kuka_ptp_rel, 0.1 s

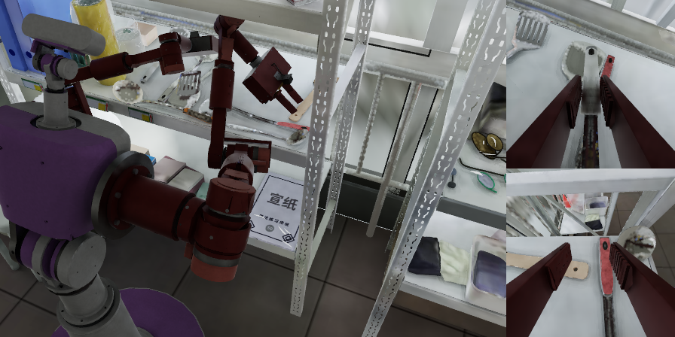R joints -13 108 81 -74 -66 126 66, 660 -311 71, 1 -74 -67, -100 -2 0, 44. L joints -9 99 -24 -68 -15 92 -83, 800 65 75, 79 12 -60, 28 -94 18, 19. Base. Head 0 46. Camera -344 -620 867, 64 28 -71, 40 -92 0

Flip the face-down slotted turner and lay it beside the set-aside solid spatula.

R: GRIP(44.4)
L: PTP_REL {A1 2.07, A2 -0.35, A3 -4.63, A4 -2.72, A5 -2.17, A6 -4.42, A7 -2.77}
L: GRIP(0.0)
